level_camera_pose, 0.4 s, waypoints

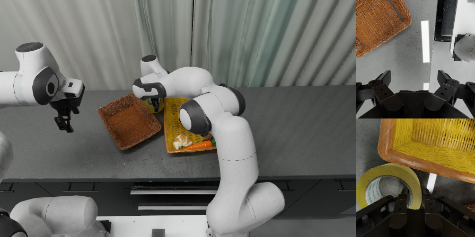R -138 944 836, 0 100 -2, 28 -2 -96, 20. L -412 678 533, -1 100 -1, 4 -1 -100, 85. Camera 982, -1 78 62, 100 1 0
R465736459500600498528498404020 L397670383499600499504499400085

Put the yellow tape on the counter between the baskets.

R467738456500600500528500404000
